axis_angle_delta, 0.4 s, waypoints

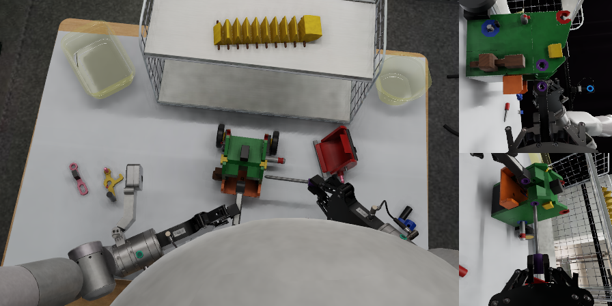R 362 -92 93, 63 71 -32, 47 -2 88, 12. L 302 52 86, 49 -87 1, -3 -1 100, 11. Camera 96 34 1021, 32 4 -95, 11 -99 0

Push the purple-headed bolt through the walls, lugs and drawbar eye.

right position: 0.0 1.0 0.0; rotation: -0.18 -0.34 0.92 0.4; gripper: 0.0
left position: 0.0 0.0 0.0; gripper: 0.0
